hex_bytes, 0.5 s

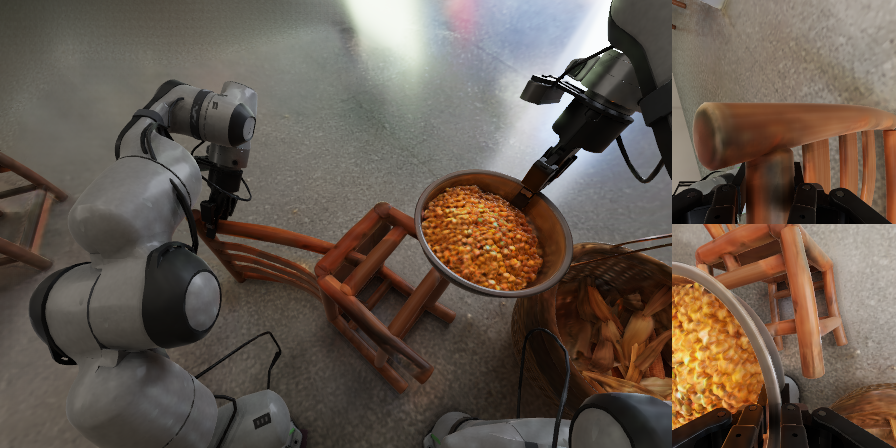R 289 448 311, -34 90 -26, 71 43 56, 11. L -349 666 398, -32 71 -63, 13 69 71, 37. Camera 1003, -5 85 52, 100 6 0

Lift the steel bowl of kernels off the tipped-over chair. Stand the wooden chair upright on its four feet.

7FD8077FF800800800FFF8007D077B7ED8267F8FF8
